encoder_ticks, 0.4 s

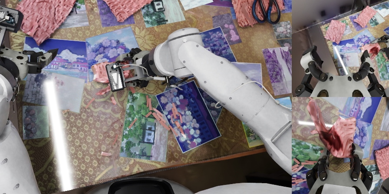R joints -40 -88 32 -62 -81 -52 41, 437 116 25, 9 50 -86, 95 23 23, 63. L joints 84 -84 -117 -117 62 -33 -70, 450 351 188, 76 -20 -61, -25 -97 1, 121. Camera 160 210 864, 23 -17 -96, -5 -98 17
1596,1043,2409,1348,1121,1454,2513,63,3004,1089,720,718,2749,1675,1246,121

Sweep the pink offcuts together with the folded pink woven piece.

1676,1178,2225,1232,1141,1397,2338,57,3004,1089,720,718,2749,1675,1246,121
